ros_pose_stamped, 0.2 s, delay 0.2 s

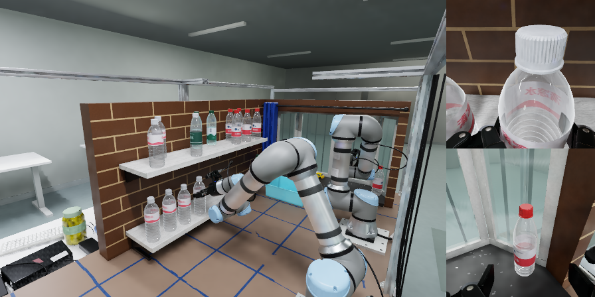R 69 -847 261, -46 -78 -42, -86 50 0, 87. L 738 173 238, 90 4 -43, 4 -100 0, 65. Camera -125 1032 774, 61 -76 -22, -78 -62 0
right_pose: {position: {x: 0.0691, y: -0.8468, z: 0.2608}, orientation: {x: 0.419, y: -0.732, z: 0.268, w: 0.466}}
right_gripper: {position: 0.0871}
left_pose: {position: {x: 0.7378, y: 0.1735, z: 0.2381}, orientation: {x: -0.846, y: -0.017, z: -0.533, w: 0.013}}
left_gripper: {position: 0.0648}

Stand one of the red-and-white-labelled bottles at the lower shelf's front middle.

right_pose: {position: {x: 0.0690, y: -0.8468, z: 0.2608}, orientation: {x: 0.420, y: -0.732, z: 0.268, w: 0.465}}
left_pose: {position: {x: 0.6432, y: 0.1695, z: 0.3040}, orientation: {x: -0.844, y: -0.018, z: -0.536, w: 0.013}}
left_gripper: {position: 0.0252}
